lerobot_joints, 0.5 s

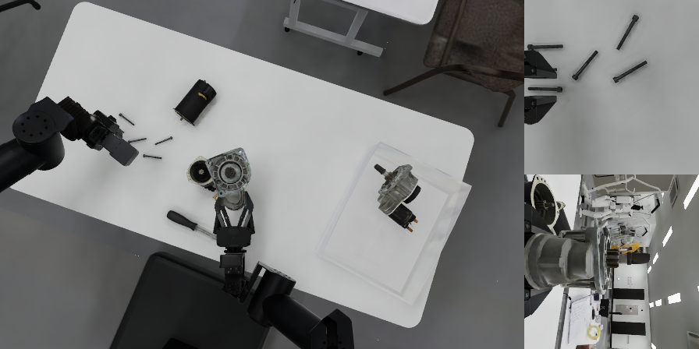R joints -52 -26 120 -81 -48 -46 -62, 453 -14 142, 93 36 0, 36 -93 0, 48. L joints -58 52 -84 -74 -11 7 -65, 480 349 58, 0 -1 -100, -96 28 0, 20. Camera 430 -98 1156, 9 4 -99, 36 -93 0
{"right_j1.pos": -51.9, "right_j2.pos": -26.3, "right_j3.pos": 120.4, "right_j4.pos": -81.5, "right_j5.pos": -47.6, "right_j6.pos": -46.2, "right_j7.pos": -62.0, "right_grip.pos": 45, "left_j1.pos": -58.4, "left_j2.pos": 52.4, "left_j3.pos": -84.3, "left_j4.pos": -74.3, "left_j5.pos": -11.1, "left_j6.pos": 6.6, "left_j7.pos": -64.9, "left_grip.pos": 19}

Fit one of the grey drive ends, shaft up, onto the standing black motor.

{"right_j1.pos": -51.3, "right_j2.pos": -23.5, "right_j3.pos": 119.8, "right_j4.pos": -80.4, "right_j5.pos": -46.7, "right_j6.pos": -44.5, "right_j7.pos": -64.0, "right_grip.pos": 5, "left_j1.pos": -58.2, "left_j2.pos": 52.5, "left_j3.pos": -84.4, "left_j4.pos": -74.2, "left_j5.pos": -11.3, "left_j6.pos": 6.5, "left_j7.pos": -64.6, "left_grip.pos": 18}
